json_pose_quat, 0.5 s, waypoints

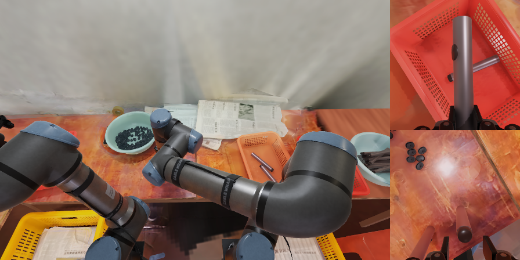R 367 57 171, 0 0 -100, -54 -84 0, 43. L 418 751 207, 17 -7 -98, -36 -93 0, 22. Camera -92 -52 964, 64 -1 -77, -2 -100 0
{"right": {"position": [0.367, 0.057, 0.171], "rotation": [0.001, 0.960, -0.279, 0.001], "gripper": 0.043}, "left": {"position": [0.418, 0.751, 0.207], "rotation": [0.019, 0.979, -0.183, 0.090], "gripper": 0.022}}

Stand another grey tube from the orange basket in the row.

{"right": {"position": [0.433, -0.053, 0.154], "rotation": [0.080, 0.857, -0.509, 0.007]}, "left": {"position": [0.418, 0.751, 0.210], "rotation": [0.018, 0.980, -0.179, 0.090], "gripper": 0.000}}
